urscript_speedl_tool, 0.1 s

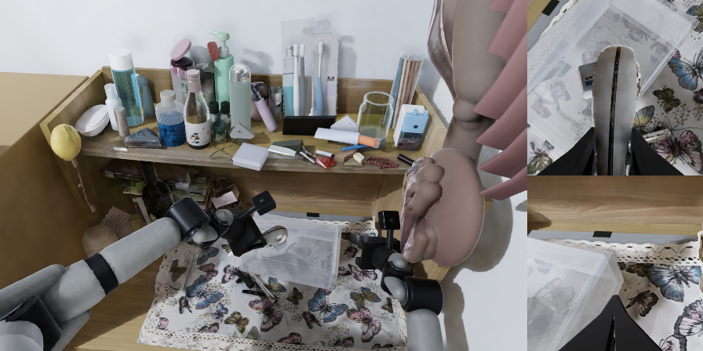R 266 674 540, -22 45 87, 97 18 16, 0. L 6 640 510, 60 75 29, 42 1 -91, 24. Camera 803, 1 65 76, 100 -2 0

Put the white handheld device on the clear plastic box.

speedl(in_tool([0.000, 0.000, 0.000, 0.00, 0.00, 0.00]), a=5) # right
rq_move(255) # right
speedl(in_tool([0.039, -0.081, 0.022, 0.44, 0.00, -0.51]), a=5) # left
rq_move(221) # left
